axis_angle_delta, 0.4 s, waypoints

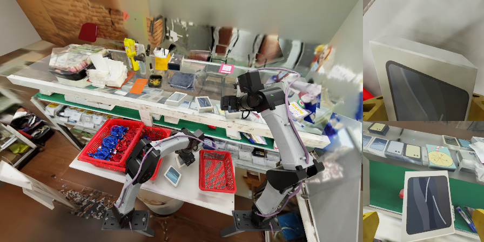R 408 -208 387, 69 0 -72, 0 -100 0, 94. L 302 34 62, 13 12 -98, -75 -63 -18, 65. Camera -111 41 858, 66 1 -75, 0 -100 0

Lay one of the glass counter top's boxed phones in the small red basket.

right rotation: -0.49 -0.64 -0.59 0.1
left position: -1.4 -10.0 9.8; rotation: 0.02 -0.36 -0.93 33.0; gripper: 5.1
